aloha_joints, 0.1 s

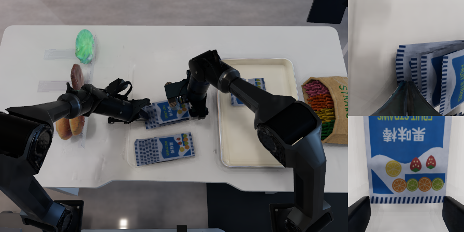R joints 35 123 -91 6 62 -70, 334 -39 34, -5 11 -99, 98 22 -2, 72. L joints -16 107 -48 -65 34 27, 301 107 19, 12 -56 -82, 18 -80 57, 0. Camera -25 -1 857, 36 2 -93, 1 -100 -1
[-0.279, 1.868, -0.831, -1.127, 0.601, 0.472, 0.00, 0.614, 2.148, -1.589, 0.108, 1.074, -1.219, 0.72]

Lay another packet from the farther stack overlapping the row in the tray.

[-0.289, 1.871, -0.839, -1.084, 0.600, 0.430, 0.00, 0.549, 2.068, -1.565, 0.092, 1.139, -1.244, 0.66]
